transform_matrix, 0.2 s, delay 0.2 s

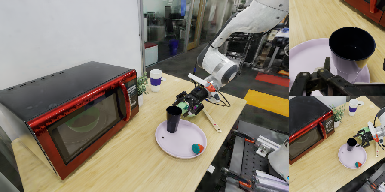R 463 30 114, 44 74 -50, 86 -51 0, 87. Camera 273 581 554, 50 -69 -53, -81 -58 0
matrix: 0.258 0.861 0.439 0.463 0.432 -0.509 0.745 0.030 0.864 -0.003 -0.503 0.114; gripper: 0.087

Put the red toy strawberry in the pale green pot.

matrix: 0.338 0.908 0.248 0.432 0.619 -0.413 0.668 0.053 0.709 -0.073 -0.702 0.196
